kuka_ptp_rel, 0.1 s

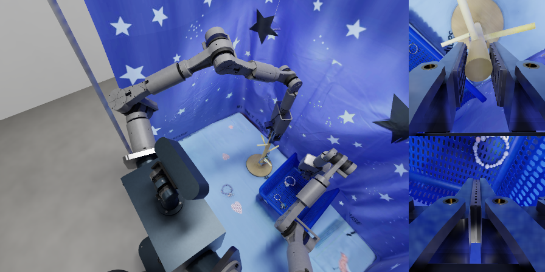R joints -39 115 113 -76 -10 101 163, 580 -77 133, 23 14 -96, -45 89 3, 0. L joints 148 -92 -96 -53 -15 -64 19, 501 106 268, 0 1 -100, 53 85 1, 19. Camera -81 -212 1117, 32 48 -82, 83 -56 0

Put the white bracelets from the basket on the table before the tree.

R: PTP_REL {A1 0.21, A2 -0.08, A3 0.08, A4 1.42, A5 -0.24, A6 -0.56, A7 0.07}
R: GRIP(32.0)
L: GRIP(12.8)
